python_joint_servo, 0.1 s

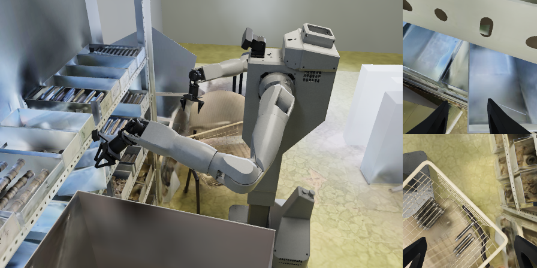R joints -21 -66 33 119 -8 -45 67, 453 -238 490, 7 40 -91, 98 -18 0, 89. L joints 39 72 -29 -96 105 41 -50, 690 561 705, 73 29 -62, 36 -93 -1, 40. Camera 140 1575 1577, 11 -82 -56, -99 -14 0
right.servo_j([-0.360, -1.156, 0.575, 2.070, -0.131, -0.783, 1.169])
right.gripper.move(0.089)
left.servo_j([0.682, 1.251, -0.507, -1.674, 1.838, 0.724, -0.872])
left.gripper.move(0.040)

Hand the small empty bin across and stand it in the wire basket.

left.servo_j([0.737, 1.256, -0.568, -1.651, 1.836, 0.716, -0.842])
